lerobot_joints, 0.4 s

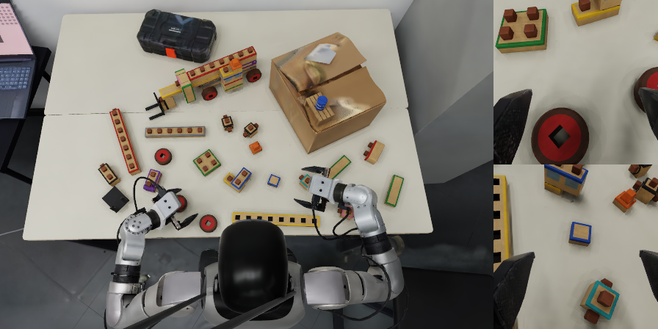R joints -8 -56 -3 -19 20 17 62, 266 -143 99, 35 76 -55, 94 -28 21, 82. L joints 11 50 14 -23 -20 21 -55, 232 182 53, 48 -67 -57, -84 -55 -6, 82. Camera 14 3 1034, 32 0 -95, -2 -100 -1
{"right_j1.pos": -8.3, "right_j2.pos": -56.0, "right_j3.pos": -3.0, "right_j4.pos": -19.0, "right_j5.pos": 19.7, "right_j6.pos": 16.8, "right_j7.pos": 61.5, "right_grip.pos": 100, "left_j1.pos": 11.1, "left_j2.pos": 50.2, "left_j3.pos": 13.5, "left_j4.pos": -22.8, "left_j5.pos": -20.4, "left_j6.pos": 21.4, "left_j7.pos": -55.0, "left_grip.pos": 100}

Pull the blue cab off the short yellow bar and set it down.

{"right_j1.pos": -30.7, "right_j2.pos": -59.7, "right_j3.pos": 16.5, "right_j4.pos": -23.5, "right_j5.pos": 11.0, "right_j6.pos": 27.6, "right_j7.pos": 66.2, "right_grip.pos": 100, "left_j1.pos": 11.1, "left_j2.pos": 50.2, "left_j3.pos": 13.5, "left_j4.pos": -22.8, "left_j5.pos": -20.4, "left_j6.pos": 21.4, "left_j7.pos": -55.0, "left_grip.pos": 100}
